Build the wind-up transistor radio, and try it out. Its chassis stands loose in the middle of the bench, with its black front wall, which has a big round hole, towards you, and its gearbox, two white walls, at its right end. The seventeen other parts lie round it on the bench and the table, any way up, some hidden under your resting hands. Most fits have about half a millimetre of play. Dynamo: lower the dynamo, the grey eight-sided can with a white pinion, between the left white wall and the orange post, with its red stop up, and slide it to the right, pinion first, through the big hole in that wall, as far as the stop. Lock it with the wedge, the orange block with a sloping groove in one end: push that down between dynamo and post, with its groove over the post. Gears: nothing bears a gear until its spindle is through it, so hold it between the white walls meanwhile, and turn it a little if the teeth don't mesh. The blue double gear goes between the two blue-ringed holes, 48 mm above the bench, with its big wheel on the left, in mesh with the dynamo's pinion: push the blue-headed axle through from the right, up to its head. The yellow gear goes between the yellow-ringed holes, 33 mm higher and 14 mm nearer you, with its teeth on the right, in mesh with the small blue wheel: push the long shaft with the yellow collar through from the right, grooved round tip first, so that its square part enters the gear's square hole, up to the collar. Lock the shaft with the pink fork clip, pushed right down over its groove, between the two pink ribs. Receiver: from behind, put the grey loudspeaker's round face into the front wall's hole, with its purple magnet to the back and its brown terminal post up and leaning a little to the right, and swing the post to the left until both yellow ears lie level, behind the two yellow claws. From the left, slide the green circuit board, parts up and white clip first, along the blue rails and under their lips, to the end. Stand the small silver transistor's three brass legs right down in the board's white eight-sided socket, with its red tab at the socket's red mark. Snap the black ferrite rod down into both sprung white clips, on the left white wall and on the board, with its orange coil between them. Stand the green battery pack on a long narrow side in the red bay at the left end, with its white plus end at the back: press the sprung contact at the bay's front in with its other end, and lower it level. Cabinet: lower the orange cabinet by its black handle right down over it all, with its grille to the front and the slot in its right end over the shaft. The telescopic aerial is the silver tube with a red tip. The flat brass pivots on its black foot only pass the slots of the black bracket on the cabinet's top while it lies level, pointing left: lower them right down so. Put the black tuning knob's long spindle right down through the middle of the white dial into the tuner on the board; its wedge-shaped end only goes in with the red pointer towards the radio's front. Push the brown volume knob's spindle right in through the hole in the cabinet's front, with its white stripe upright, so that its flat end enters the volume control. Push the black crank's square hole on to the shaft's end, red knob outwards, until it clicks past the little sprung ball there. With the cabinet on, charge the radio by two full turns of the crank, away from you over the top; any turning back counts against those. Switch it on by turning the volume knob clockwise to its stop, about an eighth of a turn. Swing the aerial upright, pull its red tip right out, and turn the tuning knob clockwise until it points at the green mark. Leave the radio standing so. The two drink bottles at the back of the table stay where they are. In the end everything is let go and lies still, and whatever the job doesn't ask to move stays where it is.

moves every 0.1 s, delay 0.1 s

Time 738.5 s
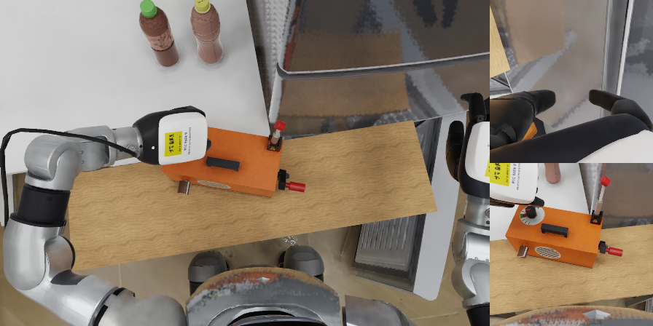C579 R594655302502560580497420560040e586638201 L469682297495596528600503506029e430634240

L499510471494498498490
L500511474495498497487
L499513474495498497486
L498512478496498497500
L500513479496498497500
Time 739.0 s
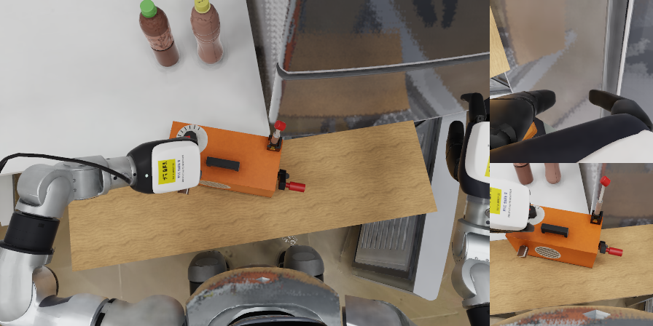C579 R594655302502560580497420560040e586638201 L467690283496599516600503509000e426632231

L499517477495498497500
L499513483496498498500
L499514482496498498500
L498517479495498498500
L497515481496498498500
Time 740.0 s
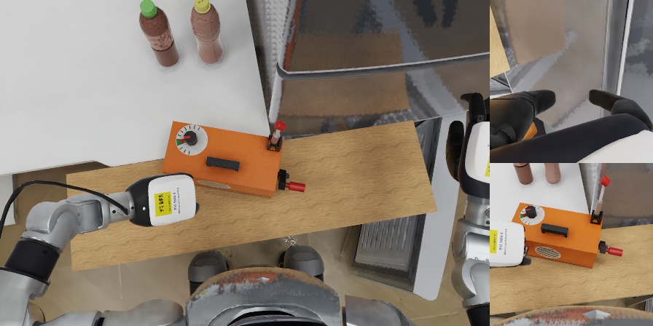C579 R594655302502560580497420560040e586638201 L465702268501600504599499514000e425631224

L498513498497499500500
L498513501497499501500
L496512500497499501500
L496511500497499502500
L497509502
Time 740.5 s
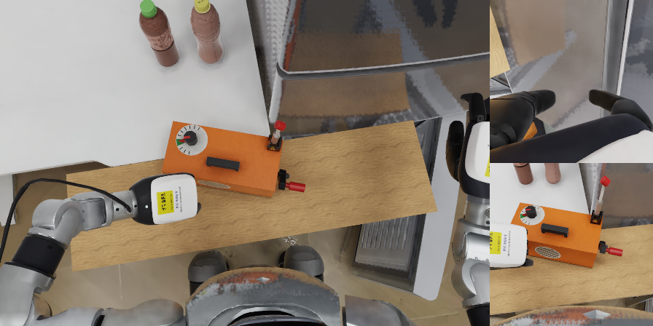C579 R594655302502560580497420560040e586638201 L465706269501600502599498515000e425634225

L499508503
L497507500
L497506498
L497505497
L497504497
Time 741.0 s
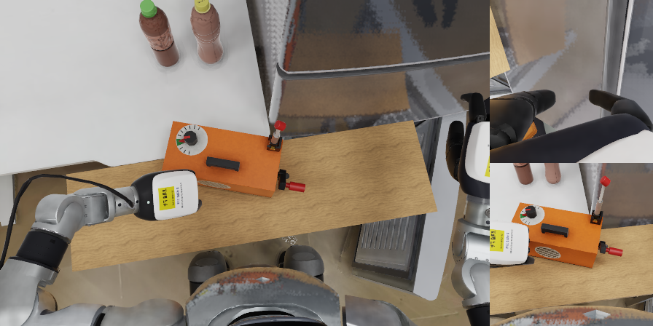C579 R594655302502560580497420560040e586638201 L466707270501600501599499515000e425636227

L498504497
L498504497
L498503498
L499502498
hold
hold
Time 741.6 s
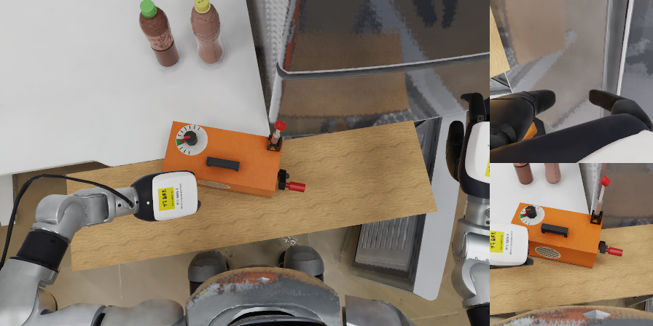C579 R594655302502560580497420560040e586638201 L465708270500600500599500515000e425637227

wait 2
L502500502
L502500505
L502499507
L500500507
L499500507
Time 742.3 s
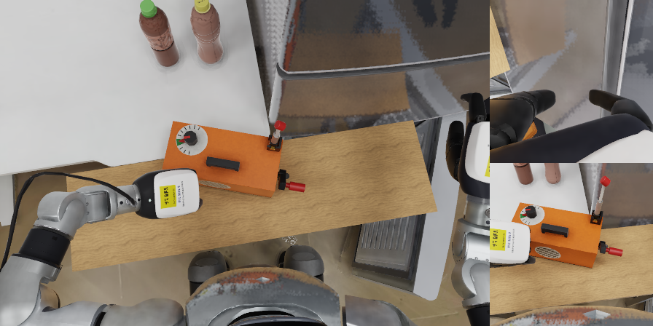C579 R594655302502560580497420560040e586638201 L466707271501600500599499515000e426638228

L500500507501500500500
L499500505
L499500503
L499499503
L499499503
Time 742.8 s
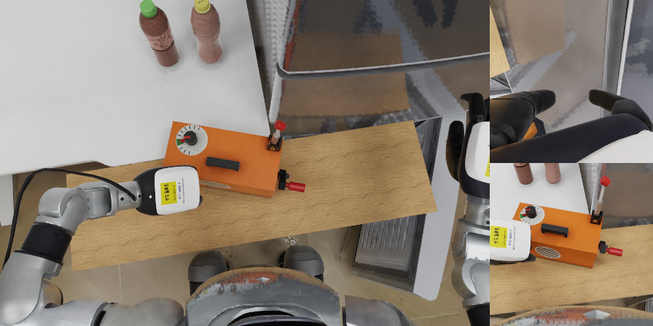C579 R594655302502560580497420560040e586638200 L466708273501600501599499515000e426638229

L500499502
hold
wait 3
R489501494497497503496 L499498499
R477502489495494505500 L499497496
R468509487494492507482 L499496494
